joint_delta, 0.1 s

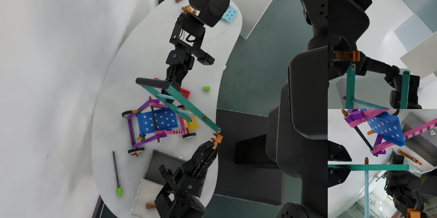R joints -56 -73 69 -121 69 -27 -23, 356 -30 308, 11 97 -21, -61 24 75, 12. L joints -6 50 -42 -100 -130 62 81, 195 83 288, -39 -88 26, 79 -18 58, 14. Camera 329 160 963, 5 -23 -97, -98 -21 0

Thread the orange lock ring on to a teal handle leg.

R500500500500500500500488 L466501468492486515488486
